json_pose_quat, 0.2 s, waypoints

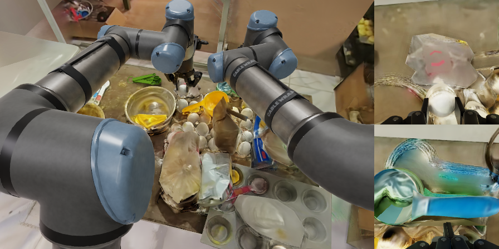R 774 -157 54, 1 0 -100, -9 -100 0, 0. L 765 63 87, 6 -1 -100, -22 -97 0, 35. Camera 158 2 741, 56 4 -83, 8 -100 0
{"right": {"position": [0.774, -0.157, 0.054], "rotation": [0.001, -0.999, 0.043, -0.003], "gripper": 0.000}, "left": {"position": [0.765, 0.063, 0.087], "rotation": [0.003, 0.993, -0.113, 0.030], "gripper": 0.035}}

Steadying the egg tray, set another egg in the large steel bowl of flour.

{"right": {"position": [0.774, -0.157, 0.050], "rotation": [0.001, -0.999, 0.037, 0.003], "gripper": 0.001}, "left": {"position": [0.765, 0.063, 0.143], "rotation": [0.004, 0.993, -0.115, 0.031], "gripper": 0.000}}
